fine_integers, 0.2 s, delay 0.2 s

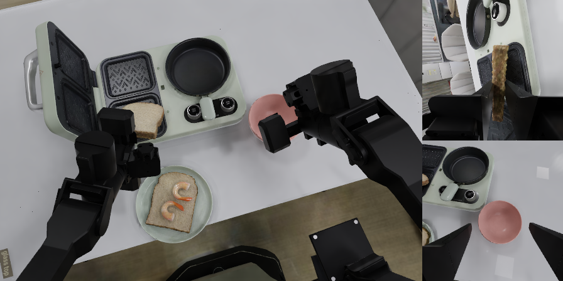R 363 -216 176, 59 12 -80, 20 -98 0, 84. L 414 113 134, 77 -28 -58, -54 19 -82, 13. Camera 148 -2 766, 31 -7 -95, -23 -97 -1
36265,-21605,17630,-29071,-3007,-9642,8434,41412,11346,13381,-13827,19662,-10267,1317

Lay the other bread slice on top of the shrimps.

36269,-21605,17639,-29075,-3001,-9628,8598,41403,11351,14259,-13828,19664,-10266,1114
